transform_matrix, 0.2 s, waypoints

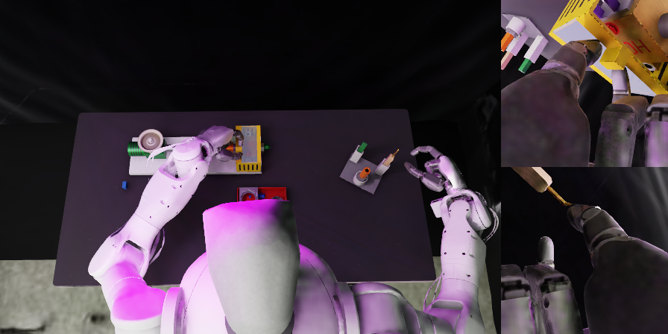R 433 -470 178, 52 72 -45, -82 58 -2, 28, tips -50 -75 200, -47 -111 199, -28 -77 98, -6 -78 91, 12 -85 82. L 507 34 115, -2 -51 -86, 100 -3 0, 21, tips -45 81 195, -45 110 194, -26 79 99, -6 81 93, 13 86 83. Camera 22 17 1262, 35 -1 -94, -3 -100 0
right matrix: -0.248 -0.818 0.520 0.433 -0.379 0.575 0.725 -0.470 -0.891 -0.018 -0.453 0.178; gripper: 0.028; thumb: -0.050 -0.075 0.200; index: -0.047 -0.111 0.199; middle: -0.028 -0.077 0.098; ring: -0.006 -0.078 0.091; little: 0.012 -0.085 0.082
left matrix: 0.021 1.000 -0.017 0.507 0.862 -0.027 -0.506 0.034 -0.506 -0.004 -0.863 0.115; gripper: 0.021; thumb: -0.045 0.081 0.195; index: -0.045 0.110 0.194; middle: -0.026 0.079 0.099; ring: -0.006 0.081 0.093; little: 0.013 0.086 0.083

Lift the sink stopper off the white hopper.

right gripper: 0.030; index: -0.046 -0.110 0.199
left matrix: 0.021 1.000 -0.017 0.508 0.863 -0.027 -0.505 0.035 -0.505 -0.004 -0.863 0.126; gripper: 0.024; thumb: -0.045 0.082 0.194; index: -0.044 0.109 0.194; little: 0.013 0.087 0.083
